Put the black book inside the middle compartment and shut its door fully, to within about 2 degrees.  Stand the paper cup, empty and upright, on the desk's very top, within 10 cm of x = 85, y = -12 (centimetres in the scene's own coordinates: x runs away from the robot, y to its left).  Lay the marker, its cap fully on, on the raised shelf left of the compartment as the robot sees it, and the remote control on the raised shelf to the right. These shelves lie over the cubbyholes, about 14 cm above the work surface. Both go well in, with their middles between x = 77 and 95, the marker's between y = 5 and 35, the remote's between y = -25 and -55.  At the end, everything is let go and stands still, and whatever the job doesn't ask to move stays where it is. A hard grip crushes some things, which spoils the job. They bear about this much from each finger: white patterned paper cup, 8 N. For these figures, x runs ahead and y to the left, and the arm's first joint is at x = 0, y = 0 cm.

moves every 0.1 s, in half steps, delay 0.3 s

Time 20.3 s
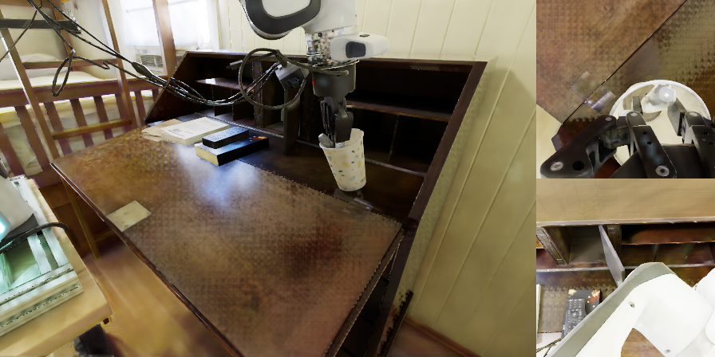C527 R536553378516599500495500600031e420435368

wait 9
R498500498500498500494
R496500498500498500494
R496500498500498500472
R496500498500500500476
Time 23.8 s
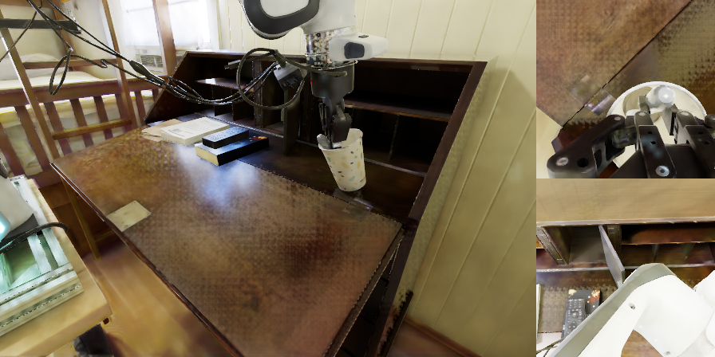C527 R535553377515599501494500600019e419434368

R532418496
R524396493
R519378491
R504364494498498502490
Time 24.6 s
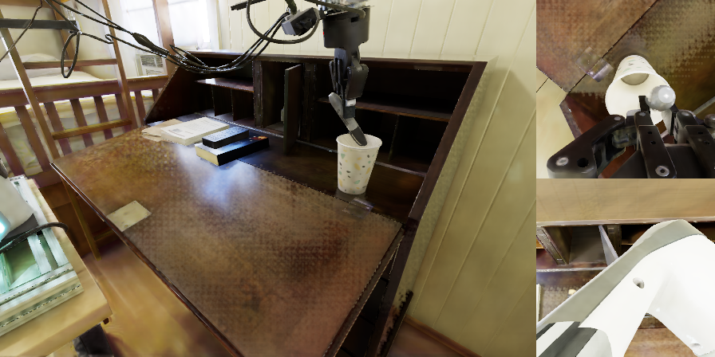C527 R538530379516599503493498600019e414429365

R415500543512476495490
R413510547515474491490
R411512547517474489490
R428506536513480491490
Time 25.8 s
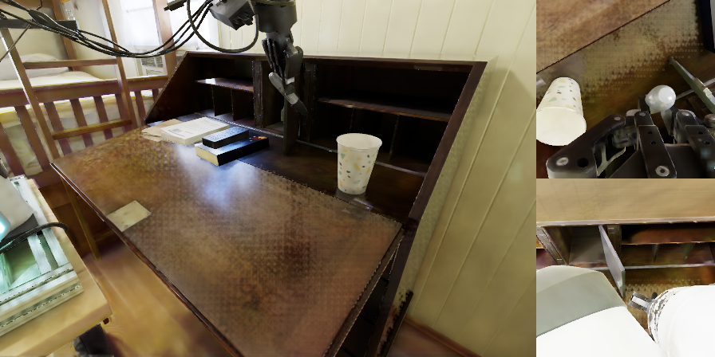C527 R509524396520594527459483590019e390416358

R443498543513480487490
R441498549515478487490
R436498556517476485490
R453496541513482487490
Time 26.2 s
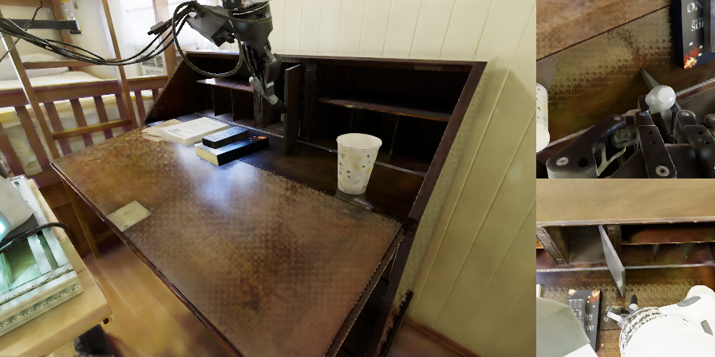C527 R498526403519591536448478583019e383414356

R455496545513482487490
R455496553515480485490
R450496565517478483490
R449498573519476481490
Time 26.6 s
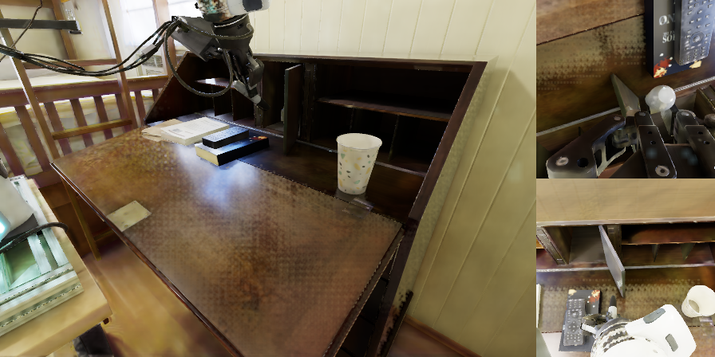C527 R489527410519587545438475574019e378413355

R449498577519476479490
R455496577519476479490
R461496580517478479490
R465494584519478477490
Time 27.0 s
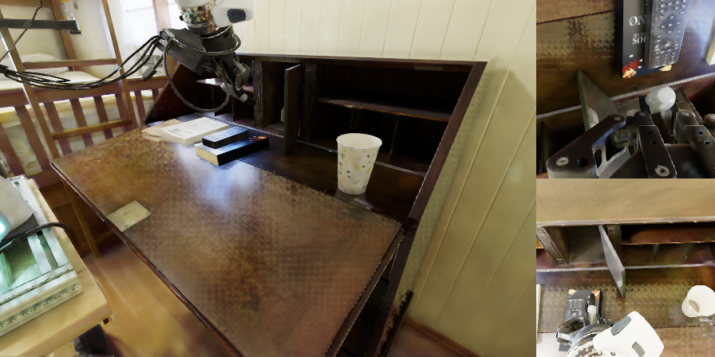C527 R480529420518581556428473563019e376412354

R469494586519478477490
R474496591517478477490
R480498593517480477490
R484500599519478477490
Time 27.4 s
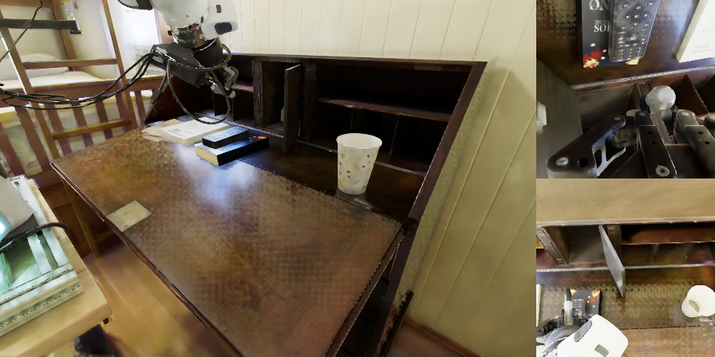C527 R471529432518573566418474551019e375412354

R497502576515484485490
R505500582515486485490
R512496593517486483490
R511496611521482479490
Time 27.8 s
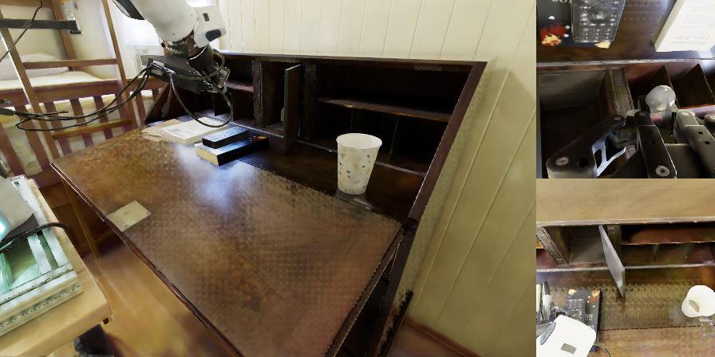C527 R464530443518565574410479539019e375413356

R514498593517486483490
R516502597517486483490
R518500601517486481490
R515498611519484479490
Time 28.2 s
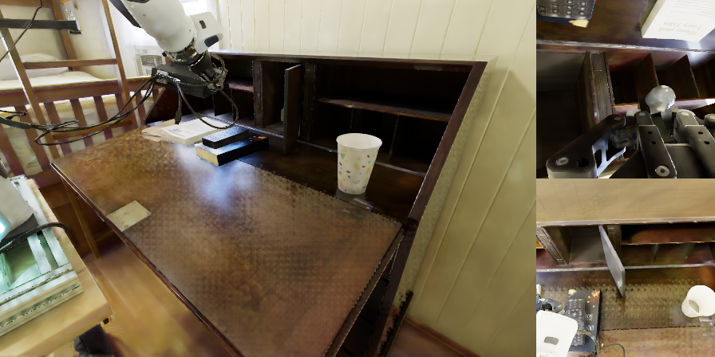C527 R461529453517557581406484531019e378413360

R518500597517486483490
R519502591515488485490
R521502581515490487490
R521500577513492487490
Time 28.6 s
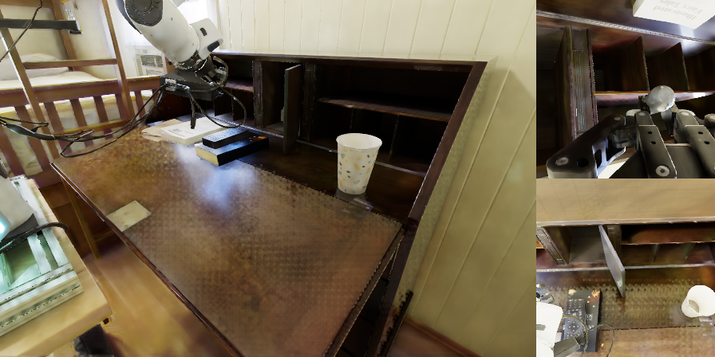C527 R459529465515549586403490523019e382415365

R520500569511492489490
R520498563511494491490
R519498555508494492490
R519498551508496492490
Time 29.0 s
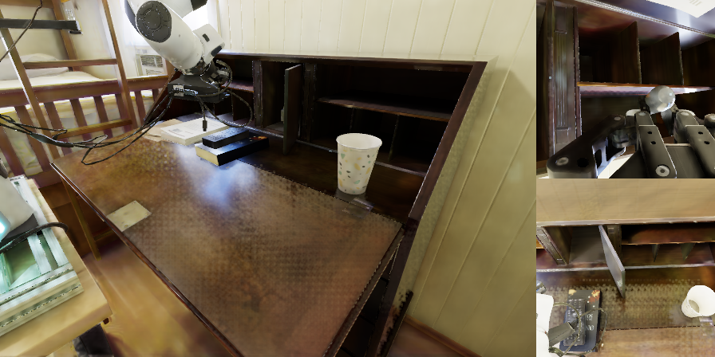C527 R458530473513543589402495517019e386417370

R519498547508496492490
R519496547508496492490
R519498547508496494490
R520498541506498496490
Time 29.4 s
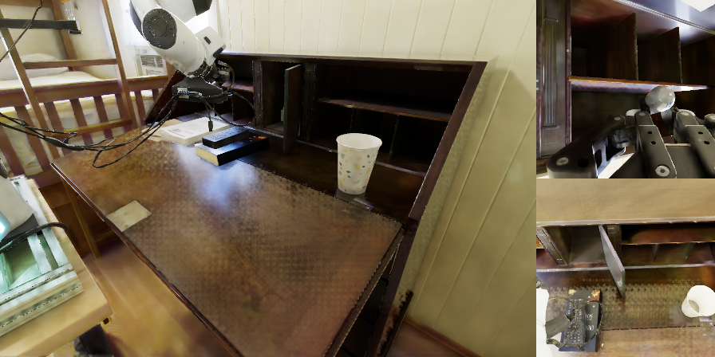C527 R458530478512540591401498514019e388418372

R520498537506498496490
R520498531
R520496529
R520496527
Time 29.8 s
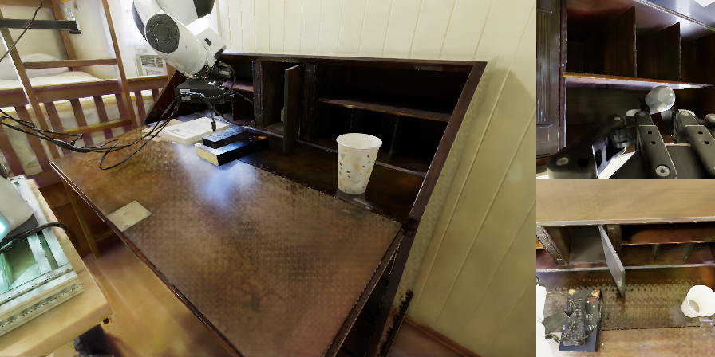C527 R457530480511538592401500512019e389418374

R521496525
R517498521
R513502515
R508502508
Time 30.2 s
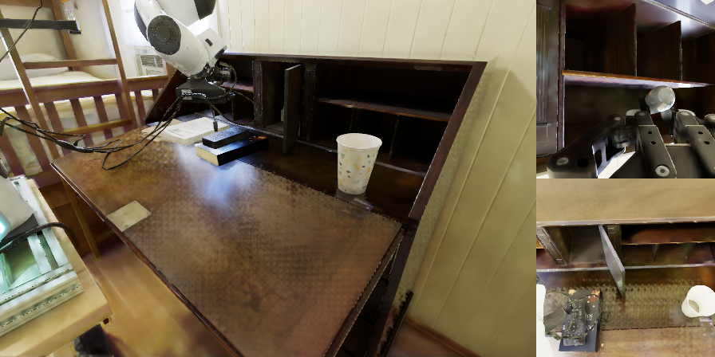C527 R458530482511537592401501512019e389419374

R504502502
hold
R500496496
R498496496
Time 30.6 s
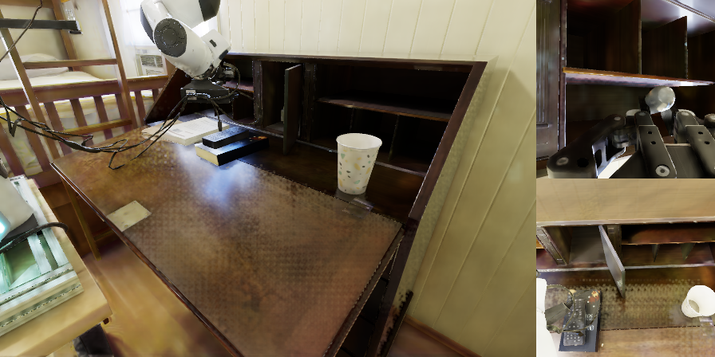C527 R460530485511536593401501512019e391420376

R498496496
R496496496
R496496498
R496496498
